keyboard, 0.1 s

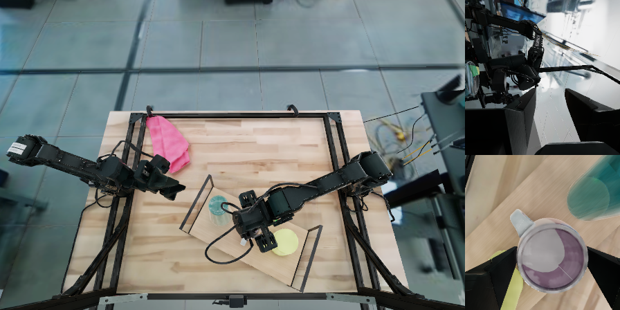R 60 807 113, -26 96 -7, -36 -2 93, 75. L -157 626 193, 93 -29 -21, -28 -96 9, 34. Camera 937, -1 91 42, 100 1 0

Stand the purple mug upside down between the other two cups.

R> a1 x41
